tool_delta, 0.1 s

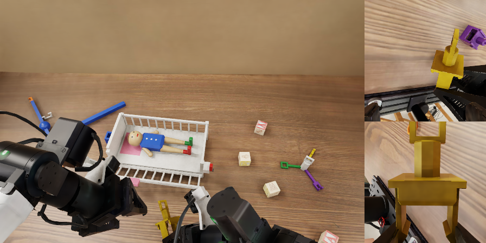R -38 585 136, -79 60 16, 61 71 35, 38. L -124 517 166, 52 86 0, 83 -50 24, 63. Camera 703, -3 80 61, 100 4 0

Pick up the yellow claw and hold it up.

R501489492511500492489 L502521496493498508499
